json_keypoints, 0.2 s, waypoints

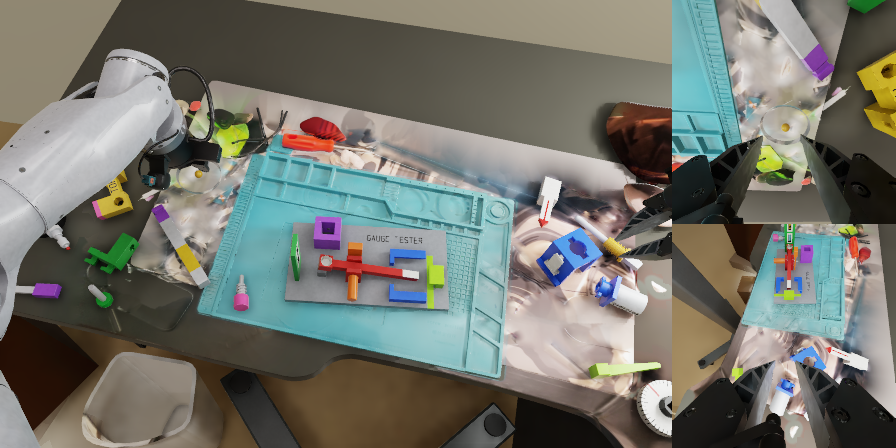R 443 -286 170, -6 50 -86, 99 10 -1, 23. L 550 357 61, 27 -1 -96, 1 100 0, 44. Camera 83 40 790, 47 7 -88, 16 -99 0
{"right": {"points": [450.6, -346.4, 273.4, 421.9, -288.6, 169.9, 464.5, -284.2, 169.5]}, "left": {"points": [516.8, 357.3, 176.1, 550.1, 388.4, 60.7, 549.5, 324.8, 60.9]}}

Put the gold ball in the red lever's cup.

{"right": {"points": [450.6, -346.7, 273.1, 421.4, -289.0, 169.6, 464.9, -284.5, 169.1]}, "left": {"points": [523.6, 360.5, 172.5, 555.3, 391.4, 56.4, 554.8, 327.0, 57.0]}}
